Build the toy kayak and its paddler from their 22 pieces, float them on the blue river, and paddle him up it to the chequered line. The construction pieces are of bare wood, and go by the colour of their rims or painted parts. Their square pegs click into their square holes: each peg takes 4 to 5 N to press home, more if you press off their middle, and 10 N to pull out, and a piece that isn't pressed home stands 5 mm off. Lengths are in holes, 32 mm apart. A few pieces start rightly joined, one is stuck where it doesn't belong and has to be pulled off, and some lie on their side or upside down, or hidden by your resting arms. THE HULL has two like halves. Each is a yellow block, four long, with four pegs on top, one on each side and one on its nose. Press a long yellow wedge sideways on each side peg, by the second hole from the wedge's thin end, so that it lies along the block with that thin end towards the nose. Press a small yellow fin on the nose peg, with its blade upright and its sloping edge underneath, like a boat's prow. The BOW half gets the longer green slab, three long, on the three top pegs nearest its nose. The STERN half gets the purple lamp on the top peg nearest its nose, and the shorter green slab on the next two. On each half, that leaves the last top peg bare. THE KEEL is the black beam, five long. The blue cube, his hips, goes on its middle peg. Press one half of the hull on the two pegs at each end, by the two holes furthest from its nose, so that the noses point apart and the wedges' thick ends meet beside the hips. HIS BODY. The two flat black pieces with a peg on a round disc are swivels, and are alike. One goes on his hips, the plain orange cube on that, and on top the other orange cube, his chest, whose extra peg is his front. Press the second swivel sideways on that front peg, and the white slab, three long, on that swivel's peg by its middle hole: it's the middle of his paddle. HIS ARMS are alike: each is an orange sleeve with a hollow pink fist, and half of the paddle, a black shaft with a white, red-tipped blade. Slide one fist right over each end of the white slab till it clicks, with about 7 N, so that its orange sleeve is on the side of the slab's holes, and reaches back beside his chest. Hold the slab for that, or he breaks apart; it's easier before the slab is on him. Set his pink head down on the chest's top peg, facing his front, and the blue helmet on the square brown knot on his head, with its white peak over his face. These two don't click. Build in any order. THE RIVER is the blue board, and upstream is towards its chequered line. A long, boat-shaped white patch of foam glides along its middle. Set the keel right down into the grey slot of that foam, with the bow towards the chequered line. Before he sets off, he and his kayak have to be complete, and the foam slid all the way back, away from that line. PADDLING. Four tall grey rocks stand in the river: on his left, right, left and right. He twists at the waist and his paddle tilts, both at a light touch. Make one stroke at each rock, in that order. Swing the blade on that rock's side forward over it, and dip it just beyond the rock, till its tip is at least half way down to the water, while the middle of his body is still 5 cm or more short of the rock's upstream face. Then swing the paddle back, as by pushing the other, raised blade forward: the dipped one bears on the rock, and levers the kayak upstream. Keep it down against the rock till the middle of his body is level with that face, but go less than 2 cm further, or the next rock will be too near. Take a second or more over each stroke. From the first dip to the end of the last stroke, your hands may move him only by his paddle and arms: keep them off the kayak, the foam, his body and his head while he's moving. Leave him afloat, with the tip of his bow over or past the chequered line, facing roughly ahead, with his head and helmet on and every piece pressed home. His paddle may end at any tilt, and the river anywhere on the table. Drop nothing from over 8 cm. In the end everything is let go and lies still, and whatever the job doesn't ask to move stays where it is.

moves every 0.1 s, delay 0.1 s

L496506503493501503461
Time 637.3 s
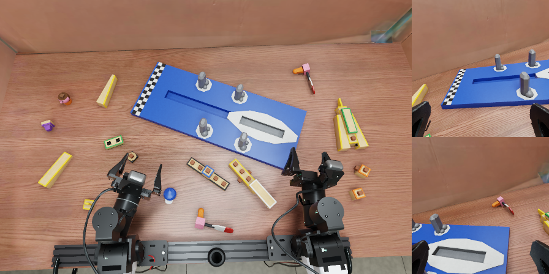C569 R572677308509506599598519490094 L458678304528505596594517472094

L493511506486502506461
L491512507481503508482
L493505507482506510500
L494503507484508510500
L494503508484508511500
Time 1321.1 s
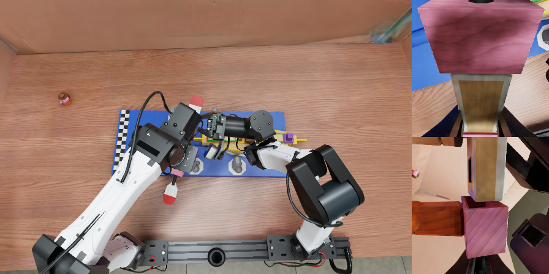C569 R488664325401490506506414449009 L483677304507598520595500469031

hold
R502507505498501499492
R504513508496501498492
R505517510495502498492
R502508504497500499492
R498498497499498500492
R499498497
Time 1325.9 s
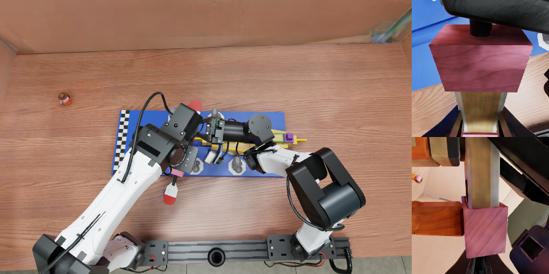C569 R487666322401491507505413452009 L483678304507598520595500469031

R500498500
R500497500
R500497500
R500497500
R500497500
R500497500
R500498500
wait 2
R497502493502498499492 L500497503
R495506485502495498492 L501494506503500499490
R495508484501495498492 L501494507
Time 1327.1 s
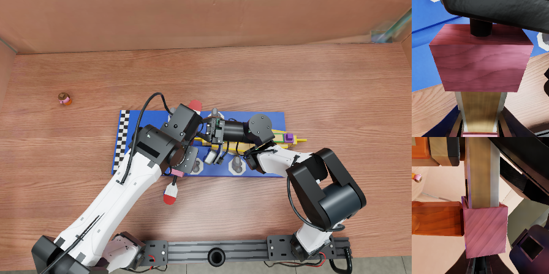C569 R487666322401491507504413450009 L483677304507598521595500469031

R494510482500495498492 L501494506
R491516473498492497492 L502491510504499499490
R488522464496488496492 L503488514507499498490
R485528455495483494492 L505483520510499497490
R482532447494478492492 L506478525513499496490
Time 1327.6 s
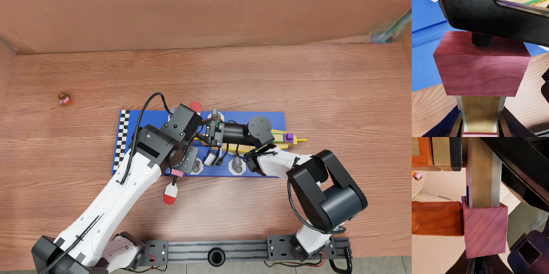C569 R486667320401492507504414449009 L484677304507597522595500469031

R484532448494477492492 L506477525513499496490
R482535442493474492492 L507475527514499495490
R483535442493474492492 L508475527514499495490
R483535443492474492492 L508475526514500495490
R483535443492474492492 L508475526514500495490
R483535443492474492492 L508475526514499495490
R487528454494480494492 L506480520510500496490
R490523463495484495492 L505485515507500497490
R492519469496487496492 L505488511506501498490
R492518469496487496492 L505488511506500498490
R493515475496489497492 L503490509504500498490
R495513479497491498492 L502492507503500498490
R496510483497493498492 L502494505502500499490
R496509485497494499492 L502495503501501499490
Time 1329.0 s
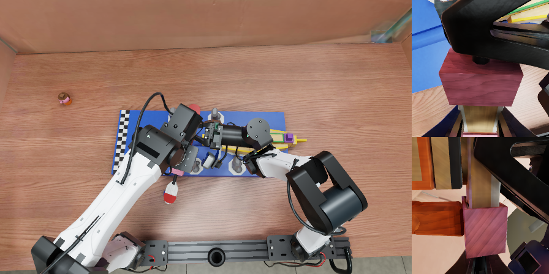C569 R486667320401492508503415448009 L483677305507597522595501469031

R497508488498495499492 L501497502500501499490
R498507490498496499492 L501498501
R498505493498497499492 L501499500499501500490
R499504495498498500492 L500500498498501500490
R500503496498499500492 L500501498
R499503496
R499503496
R499503496 L500501498
R499503496
R499503496
R499503496
R500502497
R500502498
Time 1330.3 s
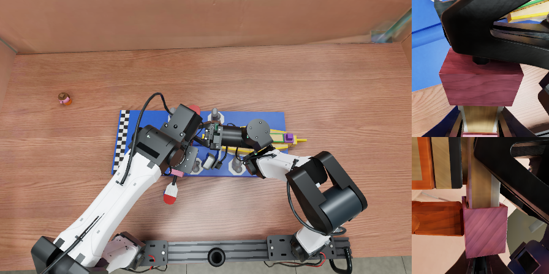C569 R486667319401492507504414449009 L483677304507598521595500469031

hold
hold
hold
hold
R500501499500500500527
R500501499500500500527
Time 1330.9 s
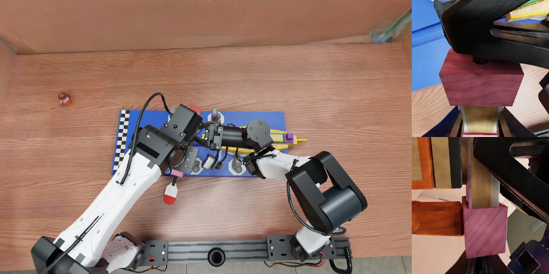C569 R486667319401491507504414449016 L483677304507598521595500469031

R500502500500500500519
hold
hold
hold
hold
hold
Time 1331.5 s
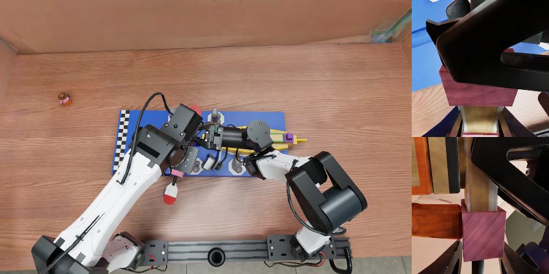C569 R486667318401491507504414450034 L484677304507598521595500468031

hold
hold
R514502498
R529502495
R530502495
R535503498495501498500
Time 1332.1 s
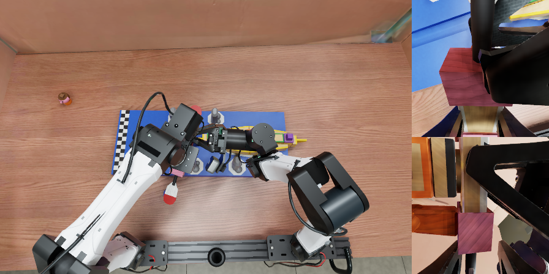C569 R492667316401491505505416447035 L484678304507598520595500468031

R537504497491501498500
R529504495483502496500 L498497499506498494490
R517504494477503495500 L496496499511497489490
R508502493475503495500 L492495495515496485490
R507501495475505495500 L489494493515496483490
